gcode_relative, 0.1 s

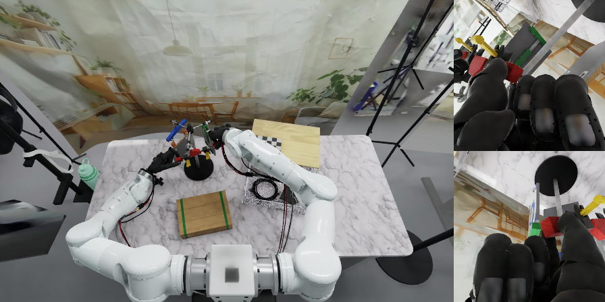R 565 63 329, -10 54 -84, -99 -12 4, 14, tips 7 -130 190, 20 -144 183, 11 -119 114, 15 -111 103, 21 -115 96. L 536 239 257, 12 -97 -19, 99 12 4, 14, tips -22 143 198, -15 154 196, -11 118 119, -7 115 105, 2 117 92. Camera -119 -7 1290, 56 2 -83, -1 -100 -3

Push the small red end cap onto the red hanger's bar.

T1 G91 G1 X-0.4 Y2.5 Z-0.7 A0.1 B-0.1 C0.0 S0.0
T2 G91 G1 X0.0 Y0.0 Z0.0 A0.0 B0.0 C0.0 S0.0
